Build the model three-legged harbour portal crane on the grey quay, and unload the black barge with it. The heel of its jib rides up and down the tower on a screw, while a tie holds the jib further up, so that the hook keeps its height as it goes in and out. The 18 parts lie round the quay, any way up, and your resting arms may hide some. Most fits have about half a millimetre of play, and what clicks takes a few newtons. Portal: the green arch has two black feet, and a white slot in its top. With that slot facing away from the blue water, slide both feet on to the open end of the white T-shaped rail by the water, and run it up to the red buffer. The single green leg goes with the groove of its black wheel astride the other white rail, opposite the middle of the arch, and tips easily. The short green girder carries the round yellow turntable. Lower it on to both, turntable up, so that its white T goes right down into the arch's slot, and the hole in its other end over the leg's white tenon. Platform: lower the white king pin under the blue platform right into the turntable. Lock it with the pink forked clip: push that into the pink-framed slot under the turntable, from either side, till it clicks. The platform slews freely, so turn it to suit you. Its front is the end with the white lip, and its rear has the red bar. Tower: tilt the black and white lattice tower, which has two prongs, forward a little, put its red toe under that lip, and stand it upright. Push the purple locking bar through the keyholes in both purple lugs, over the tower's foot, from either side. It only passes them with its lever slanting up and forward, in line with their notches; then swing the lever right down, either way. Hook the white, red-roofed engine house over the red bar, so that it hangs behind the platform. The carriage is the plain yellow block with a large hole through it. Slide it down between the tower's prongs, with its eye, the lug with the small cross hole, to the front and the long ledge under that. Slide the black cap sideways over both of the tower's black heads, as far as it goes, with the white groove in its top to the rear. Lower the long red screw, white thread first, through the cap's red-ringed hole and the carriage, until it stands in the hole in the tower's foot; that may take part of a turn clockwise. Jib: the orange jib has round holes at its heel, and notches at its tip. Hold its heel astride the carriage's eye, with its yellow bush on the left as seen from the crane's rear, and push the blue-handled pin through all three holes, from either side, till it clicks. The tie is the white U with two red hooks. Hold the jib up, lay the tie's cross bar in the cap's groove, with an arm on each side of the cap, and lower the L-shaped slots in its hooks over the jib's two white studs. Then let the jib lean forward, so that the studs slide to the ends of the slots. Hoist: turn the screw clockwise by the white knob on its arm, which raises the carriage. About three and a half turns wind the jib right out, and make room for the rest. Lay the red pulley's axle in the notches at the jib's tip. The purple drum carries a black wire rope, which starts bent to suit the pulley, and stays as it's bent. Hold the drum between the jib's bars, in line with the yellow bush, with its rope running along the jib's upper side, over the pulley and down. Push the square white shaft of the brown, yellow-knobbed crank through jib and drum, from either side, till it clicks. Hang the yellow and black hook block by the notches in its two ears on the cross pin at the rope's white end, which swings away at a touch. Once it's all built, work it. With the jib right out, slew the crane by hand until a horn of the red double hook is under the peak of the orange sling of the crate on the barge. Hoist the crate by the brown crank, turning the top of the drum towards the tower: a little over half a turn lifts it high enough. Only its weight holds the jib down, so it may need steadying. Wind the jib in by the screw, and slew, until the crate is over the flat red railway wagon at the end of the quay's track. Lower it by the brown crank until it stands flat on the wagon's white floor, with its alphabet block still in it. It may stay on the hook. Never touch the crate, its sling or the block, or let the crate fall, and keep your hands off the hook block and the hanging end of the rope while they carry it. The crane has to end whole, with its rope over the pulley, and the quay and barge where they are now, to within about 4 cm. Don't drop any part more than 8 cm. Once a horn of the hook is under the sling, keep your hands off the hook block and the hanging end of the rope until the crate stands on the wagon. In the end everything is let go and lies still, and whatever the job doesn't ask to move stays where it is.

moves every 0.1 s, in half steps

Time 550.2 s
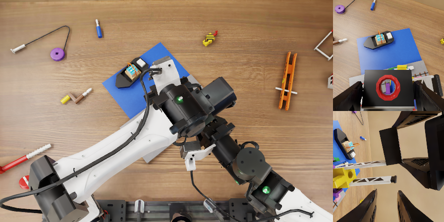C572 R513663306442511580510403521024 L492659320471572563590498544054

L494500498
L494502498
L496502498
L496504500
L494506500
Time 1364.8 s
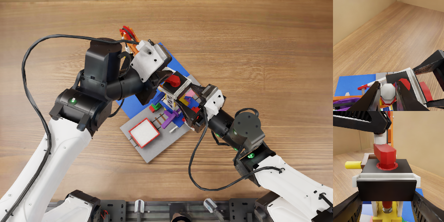C572 R507665320425507566566499575054 L497648328571551549558499418015

L498500474502506500500
L498500474502506500500
L498500474502506500500
L500500476502506500500
L501500482502506500500
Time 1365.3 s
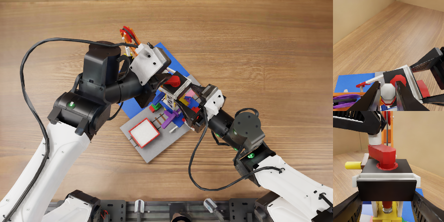C572 R507665320425507566566499575054 L496648326571551549557499418015

L501500488
L503500492
L502500494
hold
hold
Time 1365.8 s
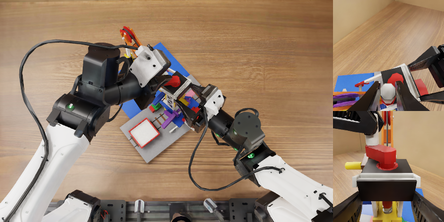C572 R507665320425507566566499575054 L496648325572550548556499417015

hold
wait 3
L502500498
L502500496
L507500486
L510500479
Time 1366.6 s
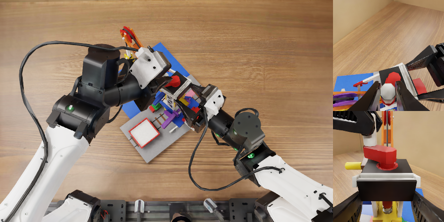C572 R507665320425507566566499575054 L497648323572550547555500416015

L518500477
L521500481
L523500492498492500500
L522500498498490500500
L526498504498490500500
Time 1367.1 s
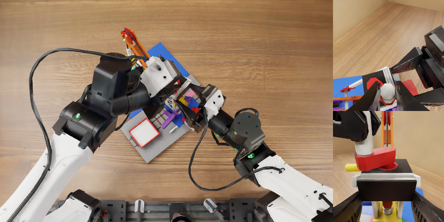C572 R507665320425507565566499575054 L502648319573550546553501415015

L530498508498492500500
L533498514
L537498521
L534498530
L529496538
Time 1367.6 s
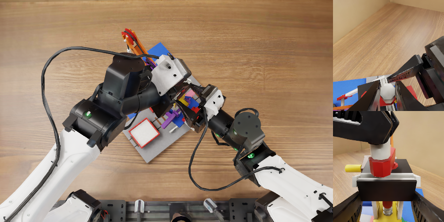C572 R507665320425507566566499575054 L507648321572550547554501416015

L521496544
L515496549
L506496551
L501496546
L497498542
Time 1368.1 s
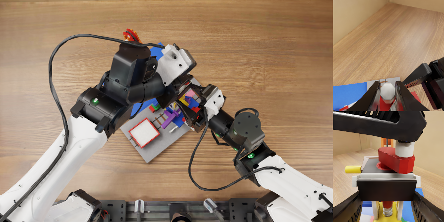C572 R507665320425507566566499575054 L509648325573551546553500415015

L493498540
L489498539500494498500
L485498539500492498500
L485498539500490500500
L481498537500490500500
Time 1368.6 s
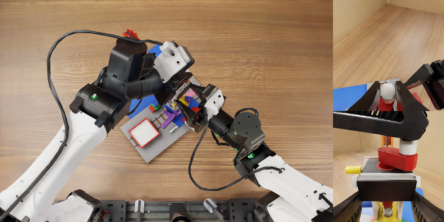C572 R507665320425507566566499575054 L509648327575550543550499414015

L477498538500488502500
L479498539500488502500
L479498539500486502500
L479498539500484502500
L479498539500484502500
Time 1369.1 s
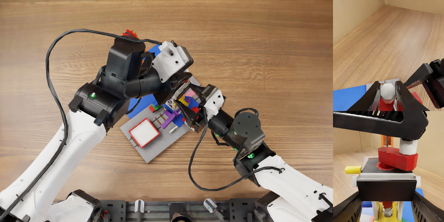C572 R507665320425507566566499575054 L508648327576549542549499413015

L479498539500484502500
L479498539498484502500
L482498533500484502500
L490498521500488502500
L502498506
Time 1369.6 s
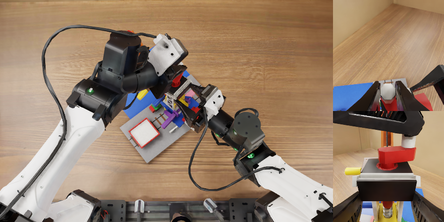C572 R507665320425507566566499575054 L505648331573550547555499416015

L506498502
L506498500
L504496500
L502496500
L502498502
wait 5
L498498504
L496498506
L485500507
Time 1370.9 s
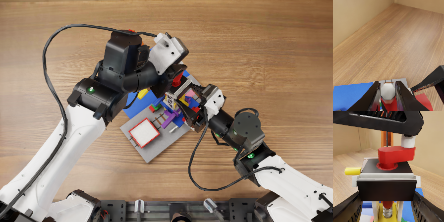C572 R507665320425507566566500575054 L505648332572550547555499417015

L479500507
L470500504
L462500499
L461500489
L457500481
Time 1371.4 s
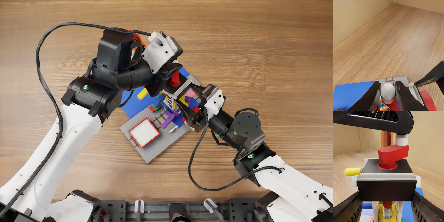C572 R507665320425507566566500575054 L502648332573550546554499416015

L458502471
L463502461
L475502454
L486502449
L496502446
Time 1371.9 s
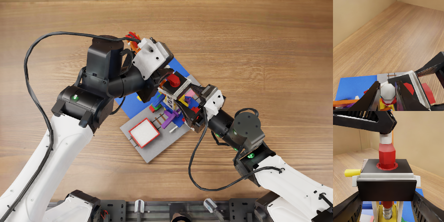C572 R507665320425507566566499575054 L497648329570551550557500418015

L504502444
L516502445498506498500
L526502442498510498500
L536502442498514496500
L544502441498518494500
